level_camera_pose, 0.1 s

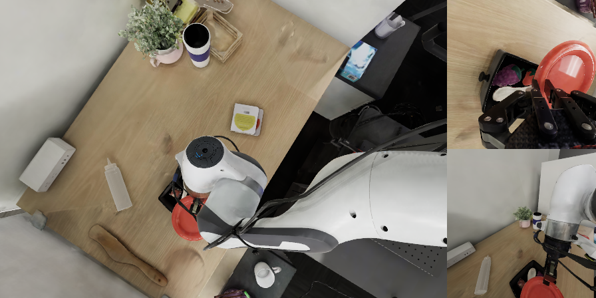R -70 765 -90, -11 93 -36, -26 -37 -89, 16. Camera 902, 0 100 8, 100 0 0
R482691228489593464474463411016

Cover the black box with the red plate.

R477694238493593463484462409000
